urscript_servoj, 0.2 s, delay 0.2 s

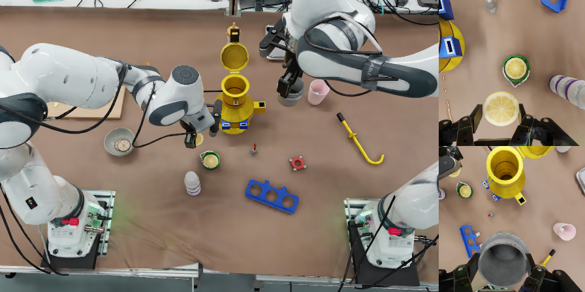R joints 36 -17 13 -123 2 106 -8, 300 -171 364, 0 -1 -100, 83 -56 1, 70. L joints -52 3 -5 -142 -2 146 39, 252 128 117, -1 -1 -100, -99 12 1, 56. Camera -285 17 1158, 44 2 -90, 3 -100 -1
servoj([0.6271, -0.2995, 0.2194, -2.1505, 0.0403, 1.8544, -0.1463]) # right
rq_move(43) # right
servoj([-0.9018, 0.0604, -0.0928, -2.4760, -0.0312, 2.5419, 0.6887]) # left
rq_move(85) # left

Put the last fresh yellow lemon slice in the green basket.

rq_move(164) # right
servoj([-0.9679, 0.1294, -0.1386, -2.3577, 0.0197, 2.4885, 0.6267]) # left
rq_move(121) # left
